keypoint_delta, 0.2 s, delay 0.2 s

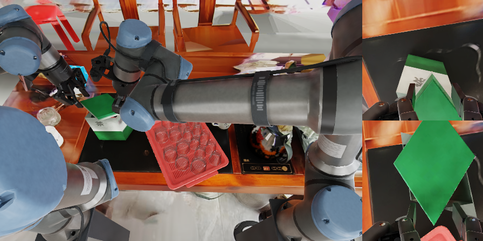R -215 558 453, -35 93 6, 17 0 99, 48. L -357 561 482, 18 98 -3, 17 -1 99, 48. Camera 753, -1 82 57, 100 1 0

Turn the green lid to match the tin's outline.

R491514500499499495500499504 L510512498500500504499500495
